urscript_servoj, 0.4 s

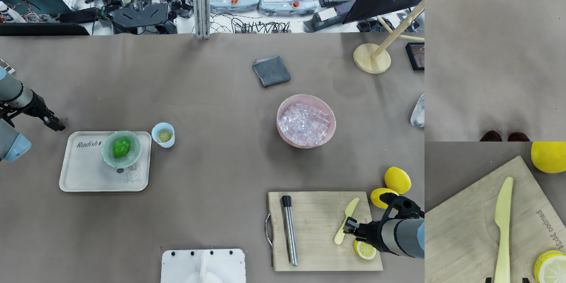R joints 7 -119 128 -55 94 118, 164 -446 88, 1 0 -100, -54 -84 0, 34. L joints -57 -107 -73 -119 -127 -175, 575 543 20, 0 0 -100, 73 68 0, 76. Camera 198 -31 823, 34 -1 -94, -2 -100 0
servoj([0.1267, -2.0785, 2.2383, -0.9632, 1.6457, 2.0603]) # right
rq_move(155) # right
servoj([-1.0019, -1.8630, -1.2816, -2.0849, -2.2087, -3.0611]) # left
rq_move(34) # left

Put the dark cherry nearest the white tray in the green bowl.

rq_move(156) # right
servoj([-0.9947, -1.8678, -1.2646, -2.1025, -2.2048, -3.0684]) # left
